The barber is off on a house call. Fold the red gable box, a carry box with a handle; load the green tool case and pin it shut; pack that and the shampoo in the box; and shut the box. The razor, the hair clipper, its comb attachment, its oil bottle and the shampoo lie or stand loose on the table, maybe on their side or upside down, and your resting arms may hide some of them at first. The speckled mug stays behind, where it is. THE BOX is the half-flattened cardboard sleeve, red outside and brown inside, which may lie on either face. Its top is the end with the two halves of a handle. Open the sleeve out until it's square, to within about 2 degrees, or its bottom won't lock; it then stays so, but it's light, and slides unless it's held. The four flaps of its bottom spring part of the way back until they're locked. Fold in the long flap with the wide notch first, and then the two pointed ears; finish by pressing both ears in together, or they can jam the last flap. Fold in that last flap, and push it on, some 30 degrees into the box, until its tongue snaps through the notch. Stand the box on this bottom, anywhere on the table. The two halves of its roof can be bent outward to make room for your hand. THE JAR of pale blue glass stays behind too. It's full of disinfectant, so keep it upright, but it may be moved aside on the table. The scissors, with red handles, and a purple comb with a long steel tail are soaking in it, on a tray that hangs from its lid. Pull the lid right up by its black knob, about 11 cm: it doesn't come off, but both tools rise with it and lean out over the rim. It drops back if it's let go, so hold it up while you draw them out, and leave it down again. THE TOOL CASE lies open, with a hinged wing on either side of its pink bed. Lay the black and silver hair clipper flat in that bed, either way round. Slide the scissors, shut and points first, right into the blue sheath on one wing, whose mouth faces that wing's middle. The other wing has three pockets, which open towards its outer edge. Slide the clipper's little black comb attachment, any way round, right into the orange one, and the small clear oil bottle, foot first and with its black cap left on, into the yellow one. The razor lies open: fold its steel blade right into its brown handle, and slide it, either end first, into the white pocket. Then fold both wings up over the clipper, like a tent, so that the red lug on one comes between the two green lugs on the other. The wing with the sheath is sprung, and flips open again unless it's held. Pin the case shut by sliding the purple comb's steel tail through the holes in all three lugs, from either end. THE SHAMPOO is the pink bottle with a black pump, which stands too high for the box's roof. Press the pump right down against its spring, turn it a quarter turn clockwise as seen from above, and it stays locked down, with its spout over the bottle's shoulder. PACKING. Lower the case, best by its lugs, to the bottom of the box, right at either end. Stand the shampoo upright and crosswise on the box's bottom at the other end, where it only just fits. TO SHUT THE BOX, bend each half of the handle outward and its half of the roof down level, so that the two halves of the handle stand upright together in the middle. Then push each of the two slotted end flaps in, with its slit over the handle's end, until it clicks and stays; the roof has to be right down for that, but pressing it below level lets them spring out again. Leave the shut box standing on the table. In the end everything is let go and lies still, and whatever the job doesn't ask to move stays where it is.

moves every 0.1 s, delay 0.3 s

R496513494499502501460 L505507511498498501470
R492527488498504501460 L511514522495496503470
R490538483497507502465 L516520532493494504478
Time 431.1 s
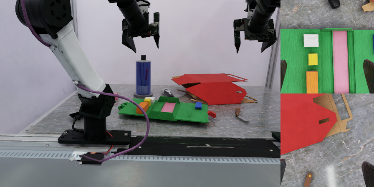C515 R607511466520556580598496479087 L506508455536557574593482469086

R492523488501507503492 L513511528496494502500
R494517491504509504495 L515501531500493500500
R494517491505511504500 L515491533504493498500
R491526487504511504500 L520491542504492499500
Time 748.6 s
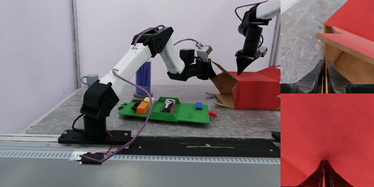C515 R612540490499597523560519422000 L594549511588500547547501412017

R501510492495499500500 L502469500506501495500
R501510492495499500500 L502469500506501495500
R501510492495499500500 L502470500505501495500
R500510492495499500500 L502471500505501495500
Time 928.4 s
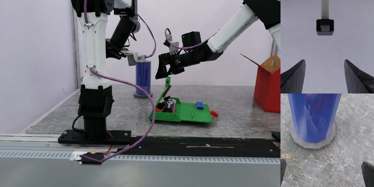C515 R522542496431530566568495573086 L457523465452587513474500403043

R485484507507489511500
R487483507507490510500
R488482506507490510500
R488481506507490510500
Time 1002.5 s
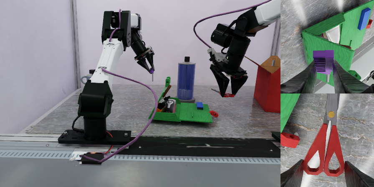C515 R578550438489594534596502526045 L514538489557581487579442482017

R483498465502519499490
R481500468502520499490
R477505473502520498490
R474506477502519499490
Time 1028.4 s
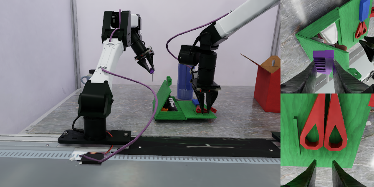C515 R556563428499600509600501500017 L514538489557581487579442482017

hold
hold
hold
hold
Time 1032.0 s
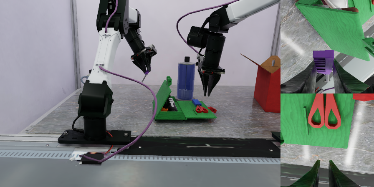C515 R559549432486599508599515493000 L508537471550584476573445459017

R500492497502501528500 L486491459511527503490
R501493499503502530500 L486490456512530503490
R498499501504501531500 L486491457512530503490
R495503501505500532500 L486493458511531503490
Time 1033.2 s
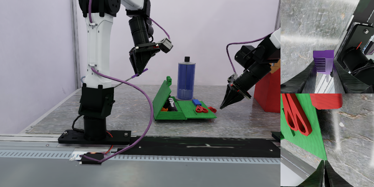C515 R571560431436575517571566478000 L500532437524592469527463411017

R490497505510496519500 L494500471508529505490
R490490505510496515500 L495500472508528505490
R489483504509495511500 L496500475508528505490
R491485501507496509500 L497501477508527505490
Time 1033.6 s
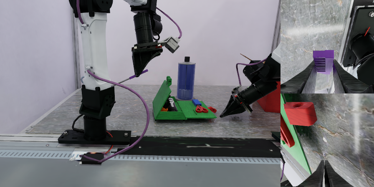C515 R572568432425563520559578477000 L499531427514595472501471404017

R493489497503496507500 L499502480508527506490
R493490495502497506500 L500503481508526506490
R495492495501497505500 L502503484509526506490
R496494495500498504500 L504503486509526505490
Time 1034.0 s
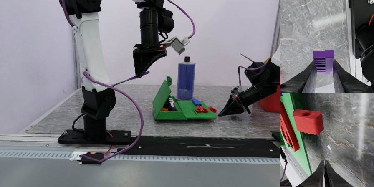C515 R571567434421556524554583484000 L501531417503597477472479406017

R497496497 L506503489509526504490
R498497499 L508504491510526504490
L510504493510526504490
L511505494510526504490
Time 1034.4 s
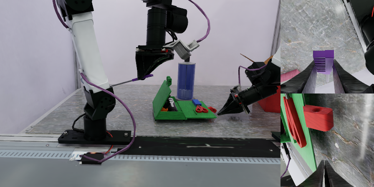C515 R570565433418552522550585486000 L503531411494599484448483416017

L513505496510526504490
L515506497510526505490
L517507498510526505490
L519508500510526505490
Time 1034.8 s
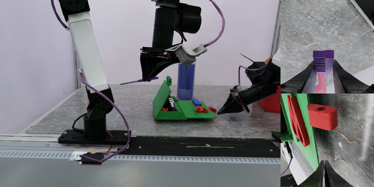C515 R570565433417552522550586486000 L507531406490599494428488431017

L521507501510527504490
L522506502511528504490
L524505503511528504490
L526504503511528503490
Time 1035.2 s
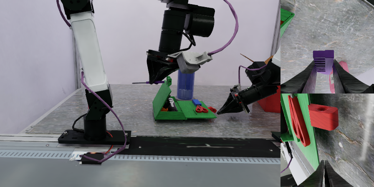C515 R570565433417552522550586486000 L513533403486599503414489451017

L526503504510527502490
L525502505510525501490
L523500505509521501490
L518499506507515501490
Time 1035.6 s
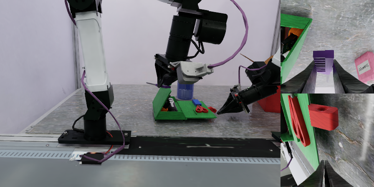C515 R570565433417552522550586486000 L517536401484598512405489471017

L516498505507513501490
L516497505506513500490
L517496504507514499490
L517497504506514500490
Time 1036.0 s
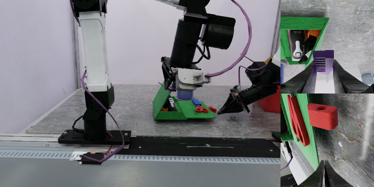C515 R570565433417552522550586486000 L522537401485597520402488488017

L517498504507513500490
L515497504506511500490
L512497504505508500490
L509495504504506499490
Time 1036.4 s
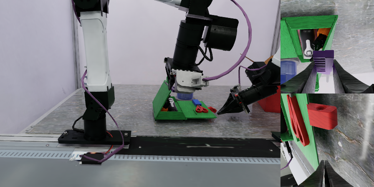C515 R570565433417552522550585485000 L525538401487596524401487497017

L508495504504505499490
L507495504504504499490
L507495504504503499490
L506496503503503499490
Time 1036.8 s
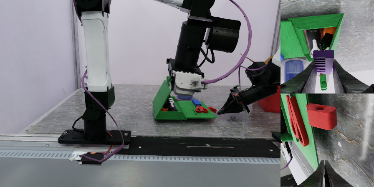C515 R570565433418552522550585485000 L526538401488596525401487501017

L504498502503502500490
hold
hold
hold
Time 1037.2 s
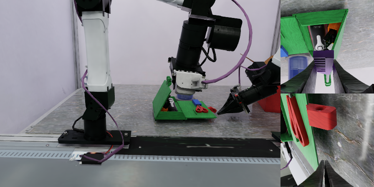C515 R570565433418552522550585485000 L528537402490596528401488504017

hold
hold
R499505501
R499510501
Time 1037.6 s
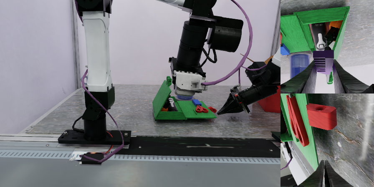C515 R570565433418552522550585485000 L528537402490595530401488505017

R498515502
R498520502
R498515501
R498508500
R491502499
R483501497
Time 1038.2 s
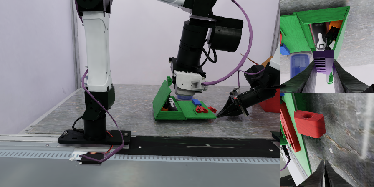C515 R570570434418553522550585484000 L528537402490595530401488505017

R477502496
R475502496
R485491499
R494478501
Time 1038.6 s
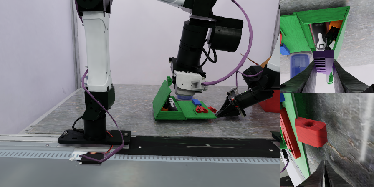C515 R566569434417552522550586487000 L528537402490595530401488505017

R497465503
R495457502
R490459501
R486464497496500499500
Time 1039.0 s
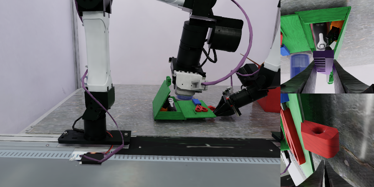C515 R563566433418553522551585486000 L528537402490595530401488505017

R481470497495500499500
R477472500495500499500
R473475504496500499500
R469476508496501500500
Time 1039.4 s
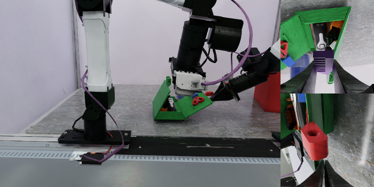C515 R560553435417550525549586489000 L528537402490595530401488505017

R466479511 L499503502
R463483513 L499507505
R462493514 L499510507499499500490
R463499514 L499513508
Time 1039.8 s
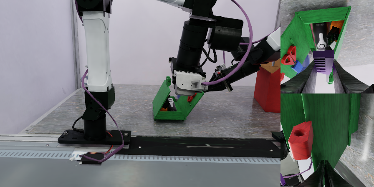C515 R552544435417551522550586488000 L528537402490595530401488505017

R471502513 L497513508
R475502511 L496511506
R477500509502502502500 L497508503
R481499508503502502500 L497507502
